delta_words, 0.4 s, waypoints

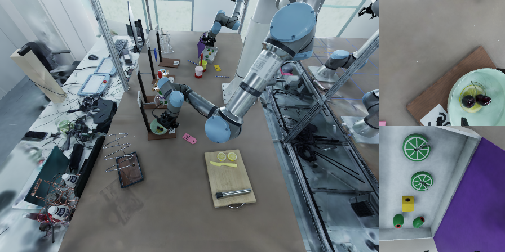R 199 833 1693, -15 73 66, -98 -21 2, 55. L -125 884 649, -24 96 12, -82 -27 50, 25. Camera 996, 2 80 59, 100 -2 0

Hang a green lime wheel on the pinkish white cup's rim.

R right 35 down 85 near 19 tipaway 8 ccw 45 tipright 10 close 1 L right 0 tipaway 0 open 1
